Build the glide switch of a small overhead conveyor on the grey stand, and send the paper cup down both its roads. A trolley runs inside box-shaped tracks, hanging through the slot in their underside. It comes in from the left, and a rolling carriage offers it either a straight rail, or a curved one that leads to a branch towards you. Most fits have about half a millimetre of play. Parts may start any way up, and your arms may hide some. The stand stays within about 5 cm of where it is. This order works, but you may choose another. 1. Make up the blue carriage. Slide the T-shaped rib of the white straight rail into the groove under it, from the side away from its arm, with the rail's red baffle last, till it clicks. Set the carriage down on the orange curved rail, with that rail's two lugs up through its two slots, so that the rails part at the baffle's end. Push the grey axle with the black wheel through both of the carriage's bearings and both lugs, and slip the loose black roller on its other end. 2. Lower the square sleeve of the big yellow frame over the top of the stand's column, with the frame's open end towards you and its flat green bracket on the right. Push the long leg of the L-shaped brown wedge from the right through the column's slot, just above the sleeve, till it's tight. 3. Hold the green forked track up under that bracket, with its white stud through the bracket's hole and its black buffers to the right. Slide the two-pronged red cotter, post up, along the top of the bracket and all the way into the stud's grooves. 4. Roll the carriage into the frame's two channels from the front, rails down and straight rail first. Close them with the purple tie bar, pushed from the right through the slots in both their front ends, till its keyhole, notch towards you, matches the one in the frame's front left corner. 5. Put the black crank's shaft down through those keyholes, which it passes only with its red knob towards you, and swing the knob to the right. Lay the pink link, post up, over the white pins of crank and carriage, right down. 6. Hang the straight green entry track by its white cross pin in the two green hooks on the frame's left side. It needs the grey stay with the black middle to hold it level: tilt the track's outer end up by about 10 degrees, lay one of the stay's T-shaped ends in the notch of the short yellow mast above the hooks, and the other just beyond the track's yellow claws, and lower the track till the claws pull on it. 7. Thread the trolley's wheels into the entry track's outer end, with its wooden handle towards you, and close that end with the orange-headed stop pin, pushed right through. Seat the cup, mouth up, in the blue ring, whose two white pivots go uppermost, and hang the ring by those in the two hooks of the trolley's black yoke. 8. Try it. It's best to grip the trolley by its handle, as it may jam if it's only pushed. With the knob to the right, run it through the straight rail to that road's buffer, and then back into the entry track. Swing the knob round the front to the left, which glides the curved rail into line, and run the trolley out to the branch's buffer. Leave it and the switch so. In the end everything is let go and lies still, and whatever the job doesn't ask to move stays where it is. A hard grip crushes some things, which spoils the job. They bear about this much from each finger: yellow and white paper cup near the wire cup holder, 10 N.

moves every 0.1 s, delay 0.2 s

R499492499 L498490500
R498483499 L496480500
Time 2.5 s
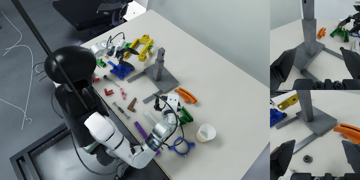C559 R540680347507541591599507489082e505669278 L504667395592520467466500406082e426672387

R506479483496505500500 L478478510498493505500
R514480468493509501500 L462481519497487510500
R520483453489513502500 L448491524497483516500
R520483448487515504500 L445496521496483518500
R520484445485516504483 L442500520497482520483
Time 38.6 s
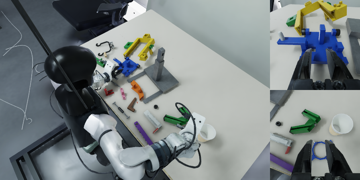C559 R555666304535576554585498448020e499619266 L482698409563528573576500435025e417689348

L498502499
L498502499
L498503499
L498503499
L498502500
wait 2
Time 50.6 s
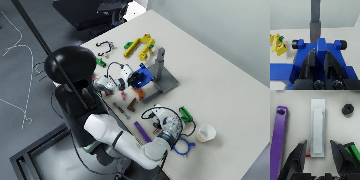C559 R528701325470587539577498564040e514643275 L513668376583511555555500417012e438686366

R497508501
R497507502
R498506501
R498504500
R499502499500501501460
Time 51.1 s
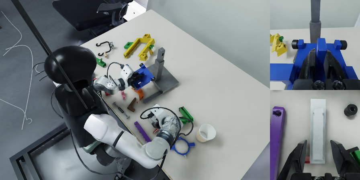C559 R527704326470587539577498564040e514645276 L513668376583511555555500417012e438686366

R499502499500501501460
R499502500500501501475
R499501500500500501476
R499501500500500501476
hold
R498501500
R498501500
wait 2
R499496500
R499491500
R503476508501500500490
R508462517502499499490
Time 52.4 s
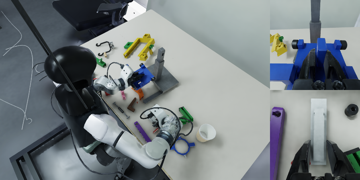C559 R527704326469587539577500563026e515644277 L513668376583511555555500417012e438686366

R512454529504500497490
R512454535504500496490
R513458541505504494490
R516461543505509491490
R515467537504511489490
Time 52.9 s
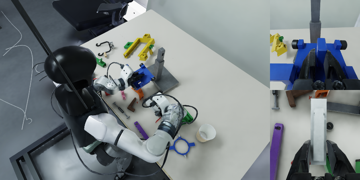C559 R530687339471585543576494565026e517641281 L513668376583511555555500417012e438686366

R512471533504511490490
R504481523503506493490
R500487516502503496490
R501492508501501497490
R503492505502501497490
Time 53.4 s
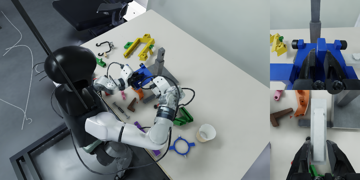C559 R532679351483586548582486555026e519639289 L513668376583511555555500417012e438686366

R504493503502501497490
R504493503502500497490
R503493502502500497490
R503493502502500497490
R503493502502500497490
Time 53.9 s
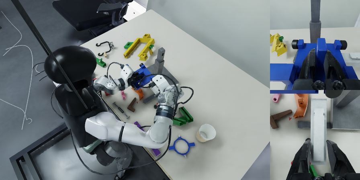C559 R532678352484586548583485554026e520639290 L513668376583511555555500417012e438686366

R502495502
R502497501
hold
hold
hold
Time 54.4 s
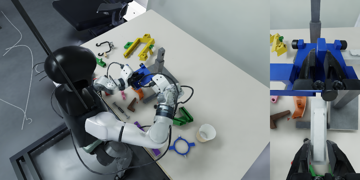C559 R533677352486586549582482554026e520639290 L513668376583511555555500417012e438686366

R497501503
R495501505500501501490
R494502506
R493502506
R493501507
R492500508
R493500506
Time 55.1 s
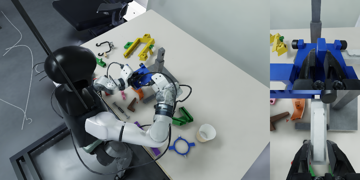C559 R532677354487586549583482553026e520639291 L513668377582511556556500417012e438686366

R496501503
R497501502
R497501502
R497501501
R498501501
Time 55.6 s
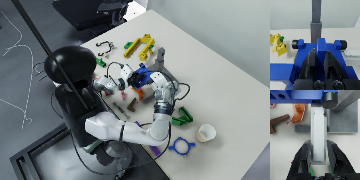C559 R531677356487586550583482553026e520639292 L513668376582511555556500417012e439686366

R498501501
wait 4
R499500501
R498500501501499500490
hold
hold
hold
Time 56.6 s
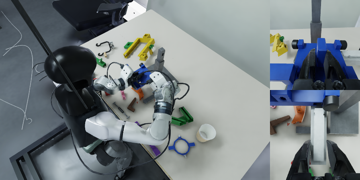C559 R530677356486586550582482554026e520639293 L513668376582511555556500417012e439686366

hold
R500499501
R500499502
R499499503
R498499504
R499499504
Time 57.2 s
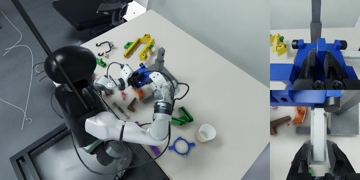C559 R529677357485585550582482554026e520639293 L513668376583511555556500417012e439686366

R499499504
R499499504
R499499504
R498499505
R497499506
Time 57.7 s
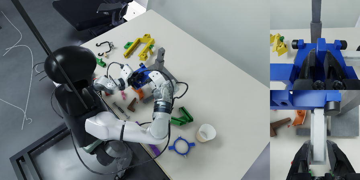C559 R529677358486585550582482554026e520640294 L513668376582511556556500417012e439686366

R496499507
R495500508
R495500508
R496500506
R496499506
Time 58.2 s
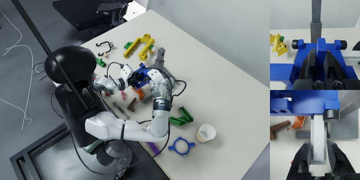C559 R527677360486585550583482554026e520640296 L513668376582511556556500417012e439686366

R496499507
R495499508
R496500507
R497500504
R498499503
